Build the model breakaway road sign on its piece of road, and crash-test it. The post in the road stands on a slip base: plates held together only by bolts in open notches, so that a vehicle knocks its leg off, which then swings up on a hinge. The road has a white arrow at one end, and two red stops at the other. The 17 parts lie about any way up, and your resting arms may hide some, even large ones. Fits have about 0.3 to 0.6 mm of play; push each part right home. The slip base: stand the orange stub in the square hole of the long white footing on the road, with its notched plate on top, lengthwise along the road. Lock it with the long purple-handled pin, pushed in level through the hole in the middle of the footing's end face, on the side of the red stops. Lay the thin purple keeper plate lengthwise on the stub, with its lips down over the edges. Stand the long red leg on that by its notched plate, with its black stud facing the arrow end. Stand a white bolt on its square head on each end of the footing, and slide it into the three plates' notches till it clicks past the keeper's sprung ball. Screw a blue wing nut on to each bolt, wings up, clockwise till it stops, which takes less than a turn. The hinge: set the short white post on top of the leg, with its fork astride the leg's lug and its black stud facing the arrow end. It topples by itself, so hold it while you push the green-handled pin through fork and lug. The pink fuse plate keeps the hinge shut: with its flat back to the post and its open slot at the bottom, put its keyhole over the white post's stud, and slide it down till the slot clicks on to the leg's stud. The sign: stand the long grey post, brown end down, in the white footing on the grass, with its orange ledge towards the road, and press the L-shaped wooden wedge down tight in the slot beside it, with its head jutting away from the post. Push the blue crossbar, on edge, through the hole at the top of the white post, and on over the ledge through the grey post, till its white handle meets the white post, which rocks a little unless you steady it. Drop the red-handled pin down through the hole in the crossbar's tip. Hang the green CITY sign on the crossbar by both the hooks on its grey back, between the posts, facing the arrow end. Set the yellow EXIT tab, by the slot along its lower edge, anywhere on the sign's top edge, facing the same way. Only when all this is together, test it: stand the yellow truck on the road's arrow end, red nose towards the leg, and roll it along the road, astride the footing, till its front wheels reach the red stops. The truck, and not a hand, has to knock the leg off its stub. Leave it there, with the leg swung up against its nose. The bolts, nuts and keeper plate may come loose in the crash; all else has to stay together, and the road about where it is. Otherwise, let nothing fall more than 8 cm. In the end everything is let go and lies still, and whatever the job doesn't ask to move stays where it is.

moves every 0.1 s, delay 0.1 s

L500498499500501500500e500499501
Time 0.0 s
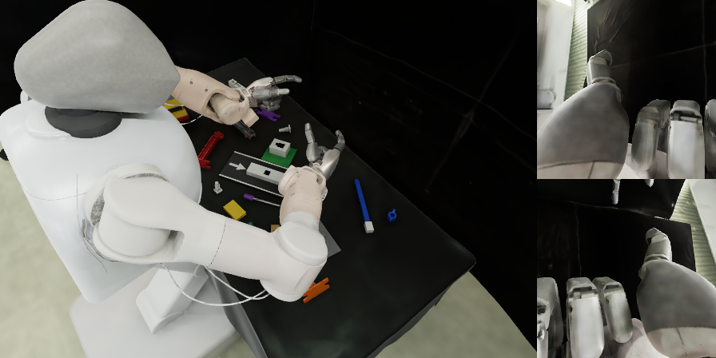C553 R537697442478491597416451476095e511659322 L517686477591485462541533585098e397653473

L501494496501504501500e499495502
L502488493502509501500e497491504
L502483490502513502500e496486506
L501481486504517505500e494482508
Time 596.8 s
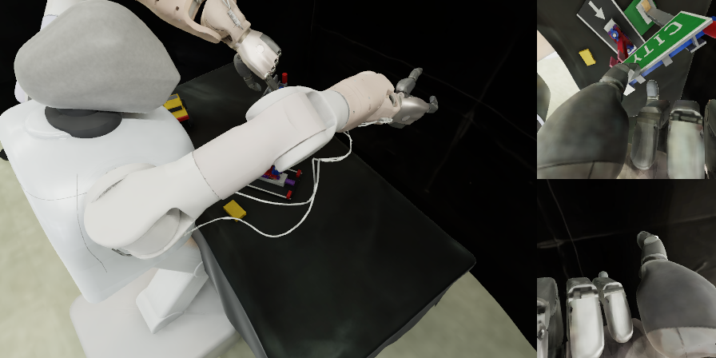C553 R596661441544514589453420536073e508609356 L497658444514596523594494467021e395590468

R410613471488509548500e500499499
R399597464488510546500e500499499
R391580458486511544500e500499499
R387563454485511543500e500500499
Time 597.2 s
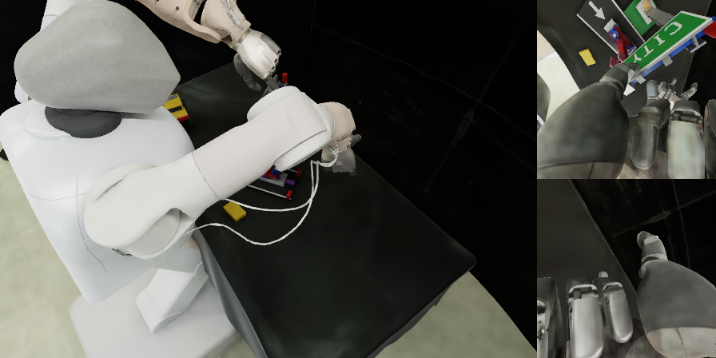C553 R555708427530558576522418553073e508609355 L497658444514596523594494467021e395590468

R390544454485511540500e501500499
R396528455485511536500e500500499
R405514458485510532500e500500499
R417504463486509528500e500500499
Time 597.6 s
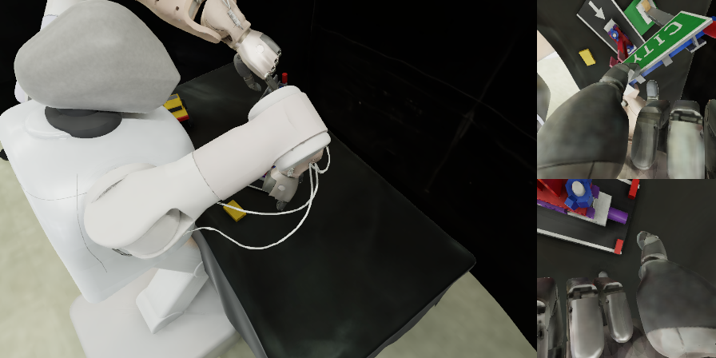C553 R508726407499583556570460560073e508608355 L497658444514596523594494467021e395590468

R430497469488509524500e500500499
R446494476490507519500e500499499
R462493483493505513500e500499500
R479495490496503507500e500499499
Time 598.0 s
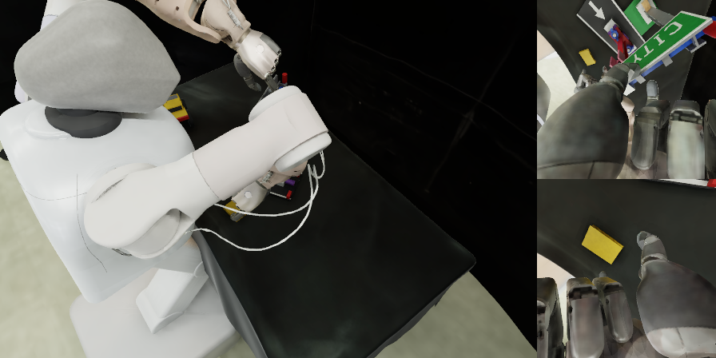C553 R480725395477587544584495554073e509608355 L497658444514596523594494467021e395590468

R493498496e500500500
hold
hold
hold
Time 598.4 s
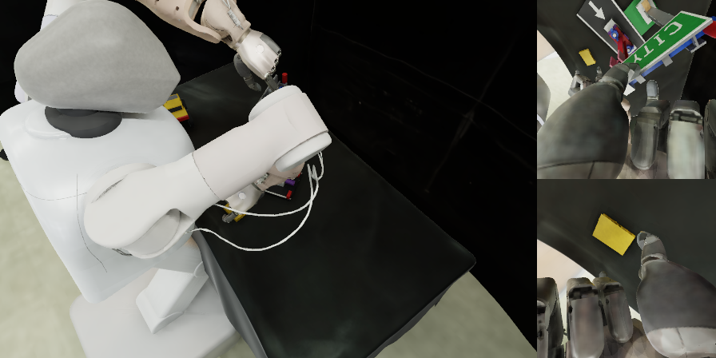C553 R477724393474587542585500553073e509608355 L497658444514596523594494467021e395590468

hold
R498505503500500500480
R496510506500500500480
R496512507500499500492
R497510505
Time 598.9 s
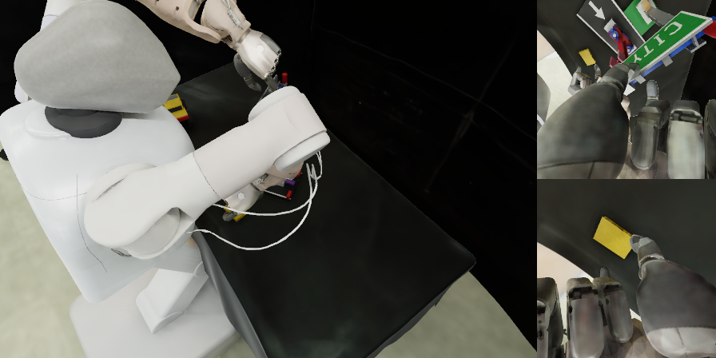C553 R476727395474587542585500553054e508611357 L497658444514596523594494467021e395590468

R497510505
R497511506
R497509505
R497508504
